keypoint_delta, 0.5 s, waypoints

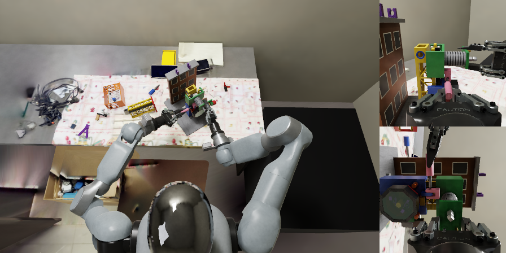R 74 1043 621, -31 -3 95, 2 -100 -2, 40. L -33 1082 595, 81 26 53, 55 1 -84, 14. Camera 1221, 0 90 43, 100 0 0

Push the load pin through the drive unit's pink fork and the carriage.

R500500500501460499499540501 L507501503492501512507501489
